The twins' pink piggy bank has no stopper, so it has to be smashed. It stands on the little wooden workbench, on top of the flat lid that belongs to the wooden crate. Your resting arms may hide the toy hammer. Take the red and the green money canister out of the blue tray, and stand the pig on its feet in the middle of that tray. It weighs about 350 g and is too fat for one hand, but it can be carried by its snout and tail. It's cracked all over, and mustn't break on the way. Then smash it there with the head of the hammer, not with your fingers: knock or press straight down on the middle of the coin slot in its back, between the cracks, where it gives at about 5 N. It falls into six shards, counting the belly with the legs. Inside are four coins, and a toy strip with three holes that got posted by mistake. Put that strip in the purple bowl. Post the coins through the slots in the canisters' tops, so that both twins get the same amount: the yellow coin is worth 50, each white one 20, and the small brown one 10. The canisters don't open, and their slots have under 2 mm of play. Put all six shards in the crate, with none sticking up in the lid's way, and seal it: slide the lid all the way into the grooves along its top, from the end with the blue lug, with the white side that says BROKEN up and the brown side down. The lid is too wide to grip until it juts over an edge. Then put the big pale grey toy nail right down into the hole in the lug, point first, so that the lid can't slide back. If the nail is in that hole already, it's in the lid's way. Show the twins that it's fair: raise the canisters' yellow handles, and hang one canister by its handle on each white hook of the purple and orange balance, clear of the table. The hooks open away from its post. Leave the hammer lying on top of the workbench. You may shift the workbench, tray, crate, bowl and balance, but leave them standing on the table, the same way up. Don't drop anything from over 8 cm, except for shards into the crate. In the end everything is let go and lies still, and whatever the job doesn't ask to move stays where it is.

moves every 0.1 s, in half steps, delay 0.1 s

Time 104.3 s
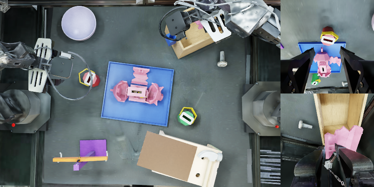C586 R550655317518598510465497594016 L430668284521598498513500599047

R540548545502492499490
R525532526
R520530520
R518532516497496500490
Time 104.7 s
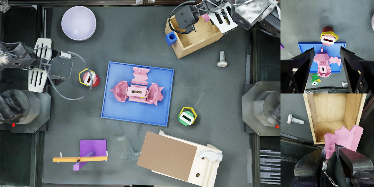C586 R555662325518598512462496592016 L430668284521598498513500599047

R521536517
R517534515498496497490
R513530510
R508528504
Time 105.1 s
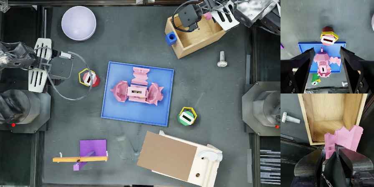C586 R558665328517598512460495591016 L430668284521598498513500599047

R508528504
R510528503
R510528503
R507528499
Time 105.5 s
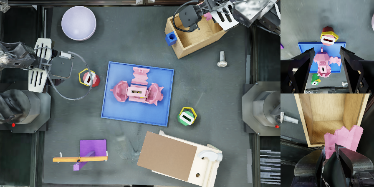C586 R558668329517598512459495591016 L430668284521598498513500599047

R506528498
R505522496
R505516496
R505512496
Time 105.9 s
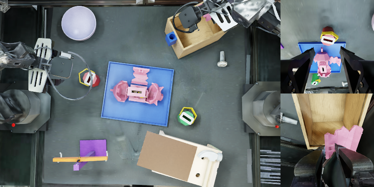C586 R559670329517598512459496591016 L430668284521598498513500599047

R505512496
R505512496
R505512496
R503508498
R502506499
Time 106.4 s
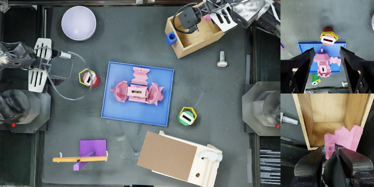C586 R559671329518598512459497591016 L430668284521598498513500599047

hold
hold
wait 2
R500520500
R500540500
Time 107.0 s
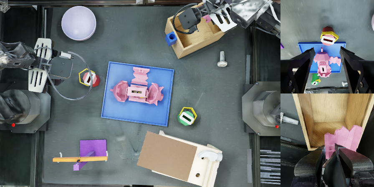C586 R559672329518598511459497591016 L430668284521598498513500599047

R502562499
R502570499
R502558499
R500550500
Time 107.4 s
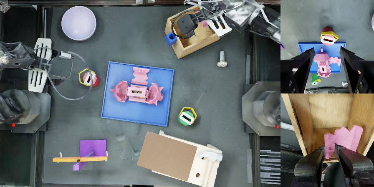C586 R559682329518598511459497591016 L430668284521598498513500599047

R500544500
R500540500
R500534500
R500522500
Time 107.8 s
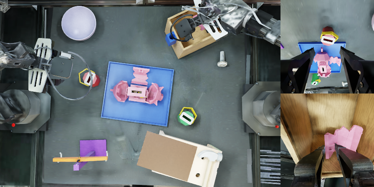C586 R559690329518598511459497591016 L430668284521598498513500599047

R502518499
R502516499
R500518497
R500516497
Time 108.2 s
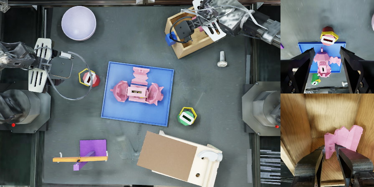C586 R559693329518598511459497591016 L430668284521598498513500599047

R499514498
R500516500
R502512499
R500506500
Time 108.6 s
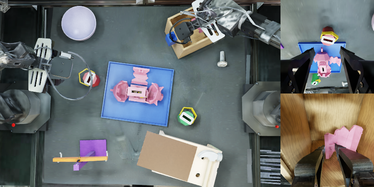C586 R559696329518598511459497591016 L430668284521598498513500599047

hold
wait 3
R499500498500500500514
R500500497500500500508
R500500497500500500505
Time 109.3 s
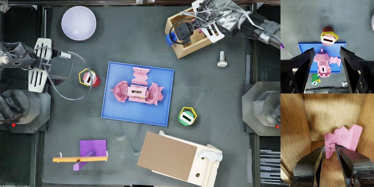C586 R559697329518598511459497591021 L430668284521598498513500599047

hold
hold
hold
hold
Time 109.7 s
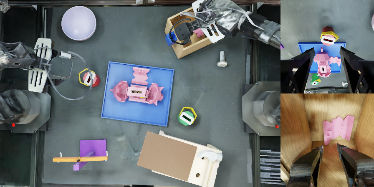C586 R560697328518598511459497591024 L430668284521598498513500599047

R495468504501500502500
R492438506504498505500
R492402506504498505500
R491382505504498505500
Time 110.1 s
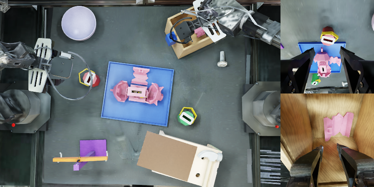C586 R560692328518598511459497591024 L430668284521598498513500599047

R471392489502506506500
R450408476502512509500
R429446462502514509500
R420472454502514509500
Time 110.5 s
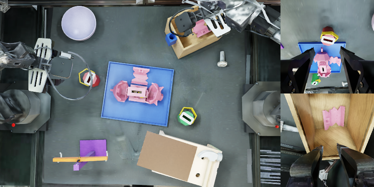C586 R556677326517598510465496593024 L430668284521598498513500599047

R417490453499514508500
R418498455498516507505
R420498456499518508505
R420498454499516508500
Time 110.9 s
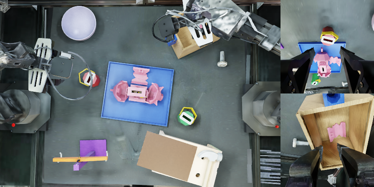C586 R543675318514599509476495597026 L430668284521598498513500599047

R419496452497516510500
R417496453499516508500
R420496454499516508500
R420498454499516508500
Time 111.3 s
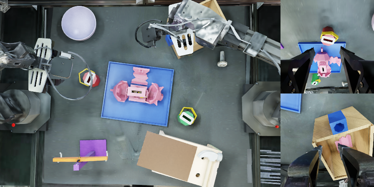C586 R530676310511599506488495599028 L430668284521598498513500599047

R419496452497516510500
R420498454497516510500
R420504454499516511506
R422512452500516510506
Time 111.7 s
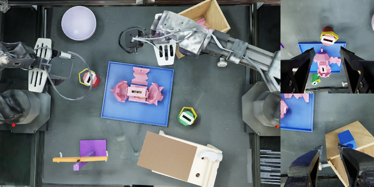C586 R517677302508600504500496600029 L430668284521598498513500599047

R423516454500514510500
R428528460500512510500
R436542464499512508500
R440548469499510508500
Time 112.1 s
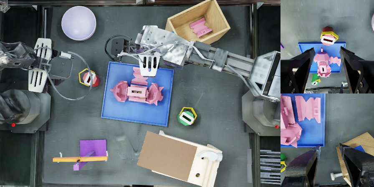C586 R506682294505600503511497599033 L430668284521598498513500599047

R458530479499506506500
R466524483501504507500
R473528485501504504500
R474530487
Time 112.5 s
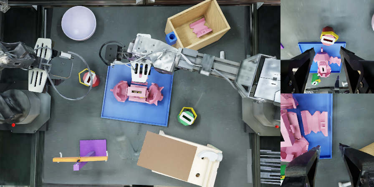C586 R500690291503600502516497599033 L430668284521598498513500599047

R479528486500502503500
R483518488
R487514493
R491512495
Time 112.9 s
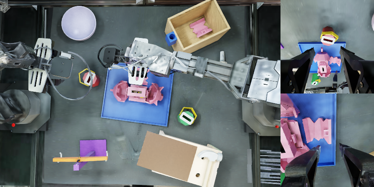C586 R498695289503600502518497598033 L430668284521598498513500599047

R494514492
R494514492
R494508492
R494508492
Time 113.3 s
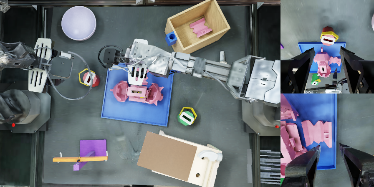C586 R497698289502600502518497598033 L430668284521598498513500599047

R495510494
R495506494
R495504494
R495500494
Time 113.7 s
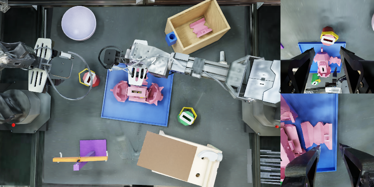C586 R497699289502600502518497598033 L430668284521598498513500599047

R495498494
R495496494
R495496494
R497498492
R496498495
hold
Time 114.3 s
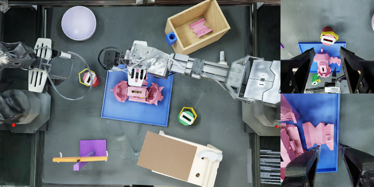C586 R497700289502600502517498598033 L430668284521598498513500599047

hold
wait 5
R500512503
R501522502
R500530503501498502500
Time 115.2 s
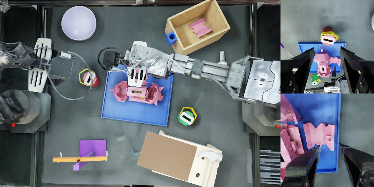C586 R496700288501600502517498598033 L430668284521598498513500599047

R506532501
R507530502
R506524501
R506526501
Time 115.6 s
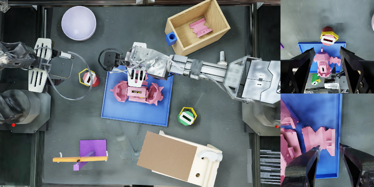C586 R496704289500600503517497598033 L430668284521598498513500599047

R506522501
R507524499
R508520501
R507518499
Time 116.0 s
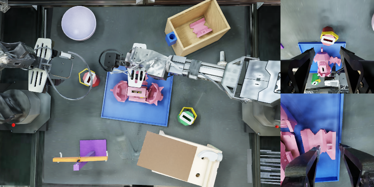C586 R496706289500600503517497598033 L430668284521598498513500599047

R507512502
R507510499
R507510499
R507508499
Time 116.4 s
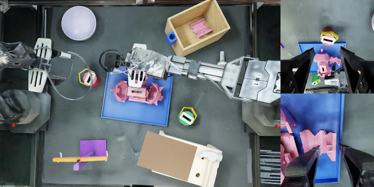C586 R496707289500600502517498598033 L430668284521598498513500599047

R506506501
R503504500
hold
hold
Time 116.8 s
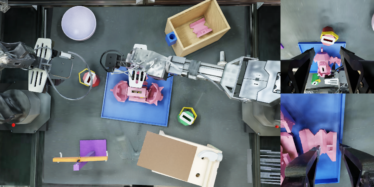C586 R497708289501600502517497599033 L430668284521598498513500599047

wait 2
R500500500500500500467
R501500502500500500467
R501500502500500500481
R500500500500500500484
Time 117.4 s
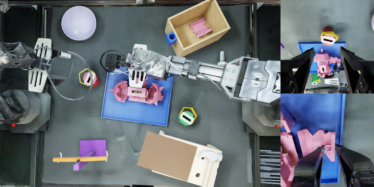C586 R497708289501600503517497599017 L430668284521598498513500599047

R500500500500500500484
R500500500500500500484
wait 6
R496472501
R492446503501500504490
R496410508501498504490
R498378514502494509490
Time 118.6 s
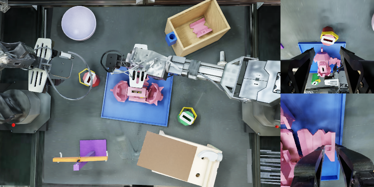C586 R498706288503600502516498599017 L430668284521598498513500599047

R506358521502492509490
R515354529502492509490
R532366544502486506490
R548378554502480506490
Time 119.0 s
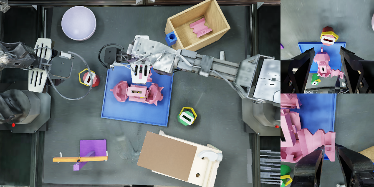C586 R501687291503600502509498600017 L430668284521598498513500599047

R555408561502478506490
R560432563502480506490
R560454557501480504490
R560468557501478504490
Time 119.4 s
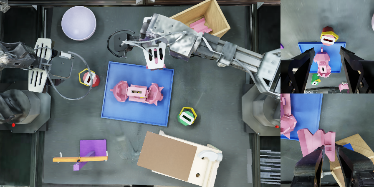C586 R511675301502600503494497600017 L430668284521598498513500599047

R560476557501478504490
R560480557501480504490
R562482556501478504490
R563484557500478503490
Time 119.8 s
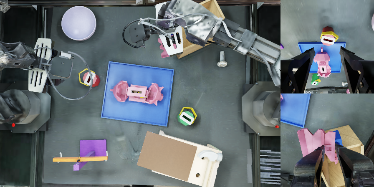C586 R522673311501600503478497598017 L430668284521598498513500599047

R560484557502478503490
R558502554502480503490
R554516552501480504490
R541518539501486502490
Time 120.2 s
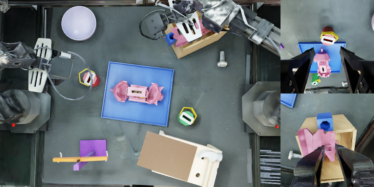C586 R532675321501600503463497593017 L430668284521598498513500599047

R525534521
R509552508498498501490
R502554503
R503556500
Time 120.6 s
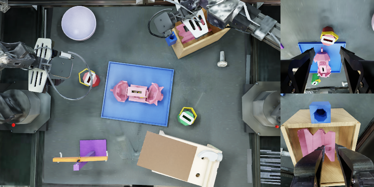C586 R536682325500600503459497591017 L430668284521598498513500599047

R501550502
R504546502
R502536503
R502524503
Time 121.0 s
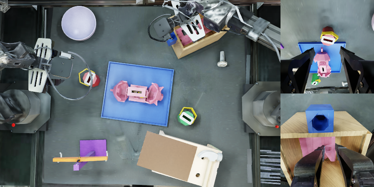C586 R536690325500600503458497591017 L430668284521598498513500599047

R502520503
R504520502
R504520502
R502520503
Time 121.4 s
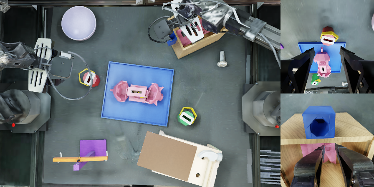C586 R536693325500600503458497591017 L430668284521598498513500599047

R503514500
R504514502
R504516502
R502514503
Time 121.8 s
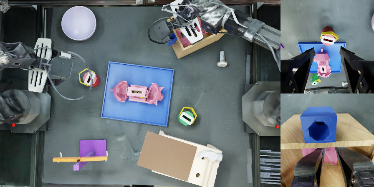C586 R536695325500600503458497591017 L430668284521598498513500599047

R503508500
R504504502
R504502502
hold
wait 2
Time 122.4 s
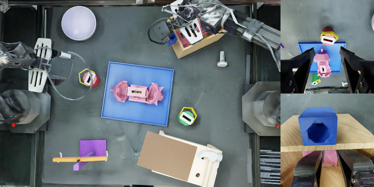C586 R536696325500600503458497591017 L430668284521598498513500599047

hold
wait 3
R500502500502500499514
R500502500502500499508
R500502500500502500505
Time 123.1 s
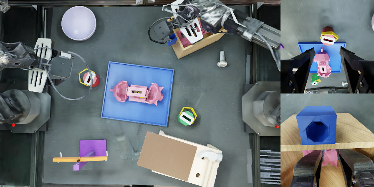C586 R537697325500600503459498591022 L430668284521598498513500599047

hold
hold
hold
hold
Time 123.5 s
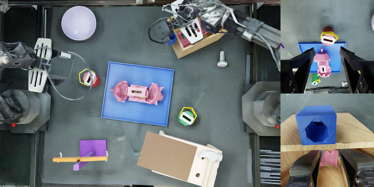C586 R537697325500600503459497591024 L430668284521598498513500599047

R496470501501500502500
R492440503502500503500
R490404503
R489378506505498506500
